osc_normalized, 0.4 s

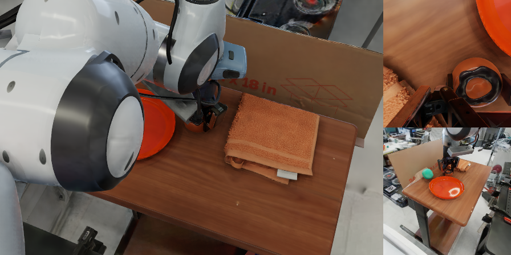R 665 60 15, 0 0 -100, 39 92 0, 59. Camera 98 -184 874, 52 24 -82, 42 -91 0

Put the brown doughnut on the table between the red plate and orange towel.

[0.000, 0.001, 0.005, 0.000, 0.000, 0.000, 0.57]
